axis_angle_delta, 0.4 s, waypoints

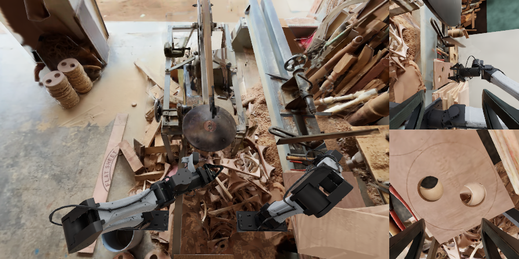R 159 -491 -31, -8 -18 -98, -86 51 -3, 69. L 166 -47 131, 45 -85 -27, 1 -30 95, 72. Camera -89 41 923, 49 0 -87, 1 -100 1

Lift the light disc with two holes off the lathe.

right position: -1.0 -1.2 -1.3; rotation: 0.00 0.25 -0.97 6.7; gripper: 6.8
left position: 0.0 0.0 0.0; rotation: -0.96 -0.28 0.06 0.1; gripper: 7.1
